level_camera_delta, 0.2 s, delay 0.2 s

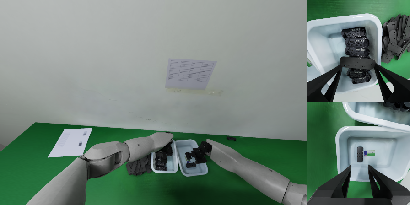R 331 847 321, -13 99 -1, -14 0 99, 45. L 86 860 370, -12 99 -7, -98 -11 15, 84. Base. Camera 985, 1 65 76, 100 -2 0

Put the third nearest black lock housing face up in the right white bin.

R500500500500500500501 L500501498499501500493 B500500500
